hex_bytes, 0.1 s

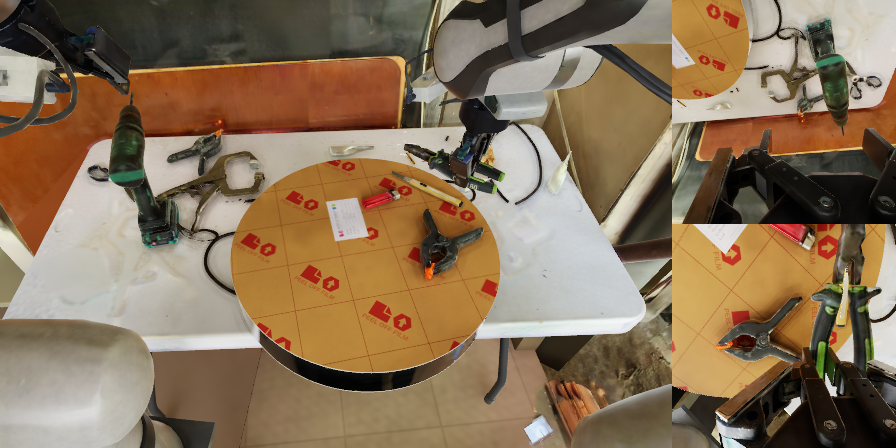R 215 497 547, -3 100 -1, 59 3 81, 17. L -317 298 504, 5 87 50, -100 1 8, 88. Camera 694, -1 75 66, 100 1 0

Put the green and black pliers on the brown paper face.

8457CA7D18007FB7DAFFF800800800800800800000
